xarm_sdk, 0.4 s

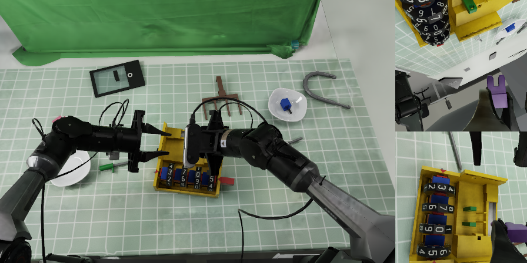R 281 -2 219, 35 50 -79, 92 -4 39, 25. L 283 82 208, 15 -83 -54, 90 -11 43, 38. Camera -1 -1 860, 44 0 -90, 0 -100 0
right.set_servo_cartesian([281.2, -2.1, 218.5, 153.9, -28.7, 100.5])
right.set_gripper_position(216)
left.set_servo_cartesian([282.7, 82.0, 208.2, 141.7, 46.5, 53.1])
left.set_gripper_position(325)

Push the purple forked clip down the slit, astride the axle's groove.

right.set_servo_cartesian([281.5, -2.3, 218.5, 153.9, -28.7, 100.5])
right.set_gripper_position(0)
left.set_servo_cartesian([280.8, 129.0, 207.9, 143.8, 28.3, 47.5])
left.set_gripper_position(335)
